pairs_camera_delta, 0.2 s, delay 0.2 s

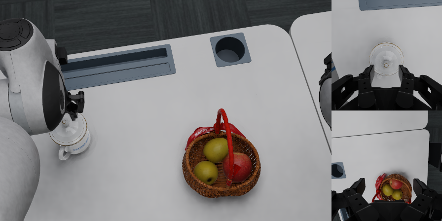R 309 -11 772, -2 36 93, 10 93 -35, 85. L -235 11 922, 0 39 92, 99 -11 5, 45. Camera 1033, 0 -38 -92

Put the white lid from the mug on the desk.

R: grip=+1 | L: position x=-1 y=+14 z=+34 rotation rx=+0.1 ry=-0.1 rz=-0.1
